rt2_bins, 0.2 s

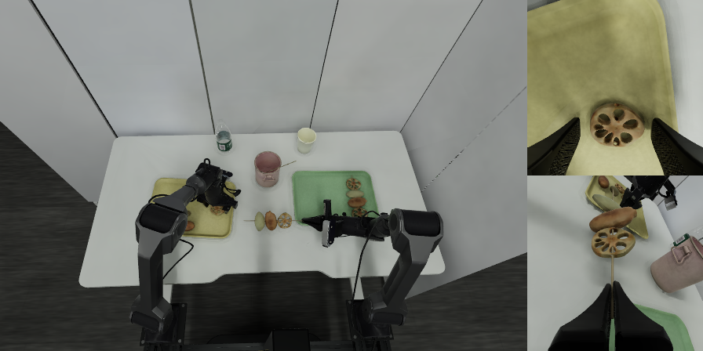R 293 -135 66, 31 86 -40, 81 -1 59, 1. L 370 170 19, -3 0 -100, -36 -93 1, 70. Camera -96 30 1034, 50 -2 -86, -2 -100 2

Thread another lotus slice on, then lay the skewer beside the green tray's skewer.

0 128 128 128 128 128 128 255 128 128 128 128 128 128 78
